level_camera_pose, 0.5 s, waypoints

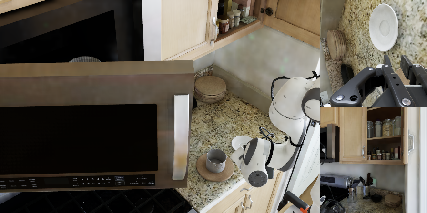R 376 1257 1144, 8 54 84, -1 84 -54, 24. Camera 1353, 0 65 76, 100 0 0
R594814536508554584499584446024

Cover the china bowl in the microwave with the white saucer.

R600821536509553584494585447023
